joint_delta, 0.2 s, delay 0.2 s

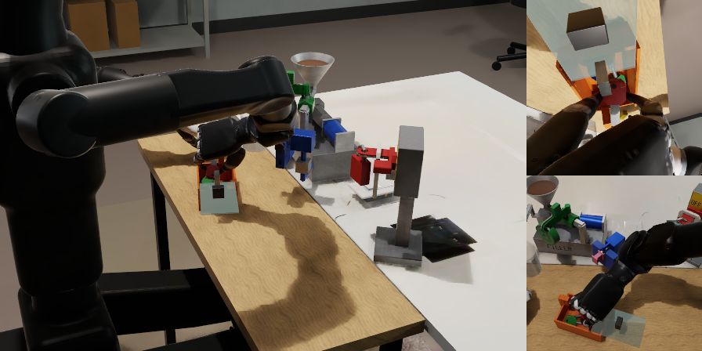R joints -92 -11 120 26 -75 -6 -65, 340 91 71, 8 51 -85, -89 43 17, 27, tips 15 87 170, 14 131 189, 6 91 124, -9 97 116, -31 110 118. L joints -22 59 -41 -21 77 -4 -29, 403 303 20, 36 35 -86, 71 -70 1, 40, tips -12 91 164, -12 152 170, -3 111 116, 11 112 111, 34 113 109. Camera -107 -1126 768, 37 79 -48, 91 -42 0

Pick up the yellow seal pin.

R518509506514490510499507t500500500 L501495495521503492515460t501508498i500489498
